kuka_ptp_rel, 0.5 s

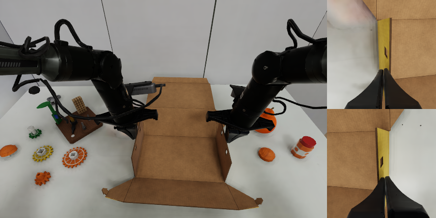R joints 17 99 -61 8 51 15, 313 -190 102, 6 15 -99, -8 -98 -15, 0. L joints -30 111 -80 -6 56 -24, 330 71 103, 3 -17 -99, -8 -98 16, 0. Camera 15 -16 491, 73 1 -68, -1 -100 -2

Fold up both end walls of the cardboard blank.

R: PTP_REL {A1 -1.26, A2 -3.51, A3 -0.67, A4 -2.59, A5 4.28, A6 0.53}
R: GRIP(15.0)
L: PTP_REL {A1 11.23, A2 0.58, A3 -0.79, A4 -4.10, A5 1.67, A6 6.76}
L: GRIP(41.0)
